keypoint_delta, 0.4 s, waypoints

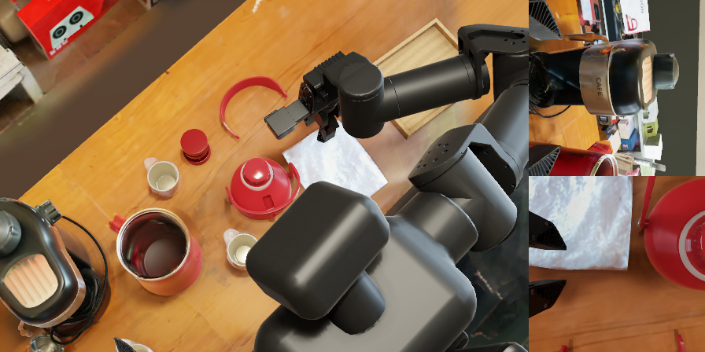R 108 1290 510, 0 100 0, -57 0 82, 36. L -310 1148 50, -43 24 87, 90 1 44, 108. Camera 1335, 0 96 30, 100 0 0

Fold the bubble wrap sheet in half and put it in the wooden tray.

R493515492498501505503501498
